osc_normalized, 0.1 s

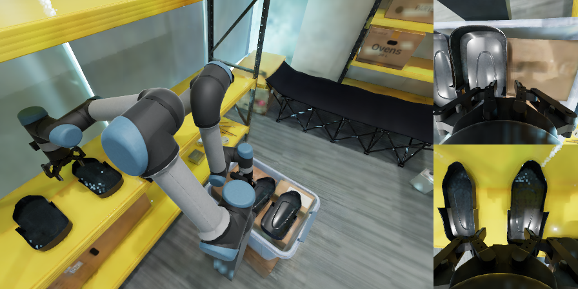R -259 403 153, -7 0 -100, 100 4 -7, 85. L 261 -188 -152, -2 -15 -99, 10 98 -15, 40. Camera -351 -385 848, 58 38 -72, 54 -84 0

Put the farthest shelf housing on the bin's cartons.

[0.000, 0.000, 0.000, 0.000, 0.000, 0.000, -1.00, 0.088, 0.059, 0.080, 0.000, 0.000, 0.053, 0.07]
